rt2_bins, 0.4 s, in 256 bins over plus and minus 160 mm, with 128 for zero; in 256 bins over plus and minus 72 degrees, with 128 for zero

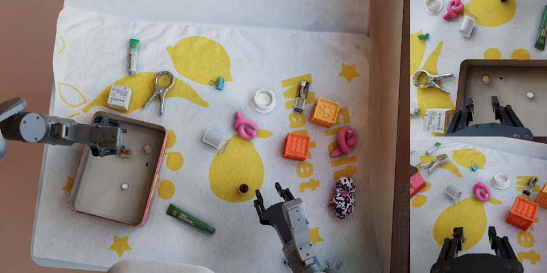R 300 -153 113, 78 44 -45, 48 -88 -3, 40. L 372 195 117, 15 -62 -77, -99 -4 -16, 30. Camera 146 -32 1366, 20 3 -98, 14 -99 0

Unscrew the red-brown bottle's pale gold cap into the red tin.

1 128 128 128 128 128 128 114 128 128 128 128 128 128 148
